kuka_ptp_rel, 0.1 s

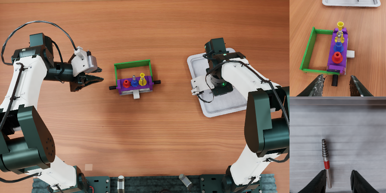R joints 8 110 67 -43 15 -95, 351 -248 31, 11 -25 -96, 97 22 6, 26. L joints 10 103 76 -63 55 90, 345 176 164, 16 -80 -58, -98 -19 -1, 27. Camera 17 19 892, 33 1 -95, -2 -100 -2

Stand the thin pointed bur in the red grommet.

R: PTP_REL {A1 0.02, A2 -0.21, A3 -0.48, A4 0.31, A5 0.05, A6 -0.01}
R: GRIP(26.2)
L: GRIP(26.9)
